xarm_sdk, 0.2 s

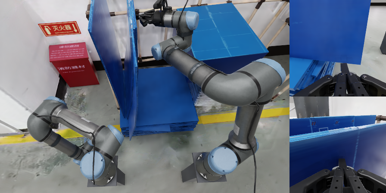R 691 72 1150, 49 85 -21, 87 -50 0, 0. L 312 243 298, 23 -92 -33, -97 -25 1, 0. Camera -128 45 1677, 52 0 -86, -3 -100 -2
right.set_servo_cartesian([690.6, 71.5, 1149.7, 179.2, -78.0, 60.8])
right.set_gripper_position(0)
left.set_servo_cartesian([312.4, 243.3, 298.5, 179.1, -70.9, -74.8])
left.set_gripper_position(1)

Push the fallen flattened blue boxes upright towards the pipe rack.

right.set_servo_cartesian([687.7, 130.6, 1155.0, 179.4, -79.3, 57.7])
left.set_servo_cartesian([285.1, 241.8, 305.0, 179.1, -70.9, -74.7])
left.set_gripper_position(0)
